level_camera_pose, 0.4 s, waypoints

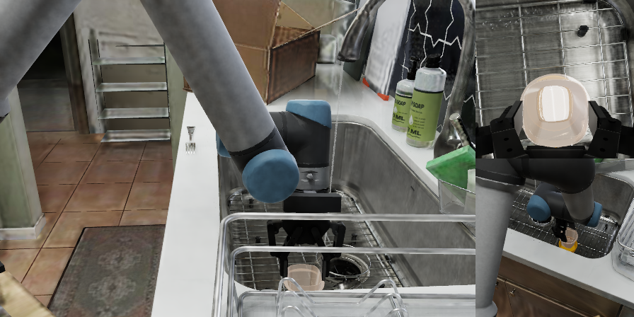R 119 515 671, -1 97 -26, -100 0 3, 57. Camera 648, 0 40 92, 100 0 0
R530629418499597474400500503057

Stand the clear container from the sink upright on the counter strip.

R516601440502596474400501499017
